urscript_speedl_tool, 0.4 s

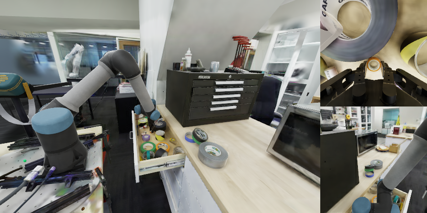R -67 590 902, 0 100 1, 48 1 -88, 31. Camera 462, 1 36 93, 100 -2 0

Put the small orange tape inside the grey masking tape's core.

speedl(in_tool([0.000, 0.011, -0.202, 0.00, 0.00, 0.00]), a=5)
rq_move(255)
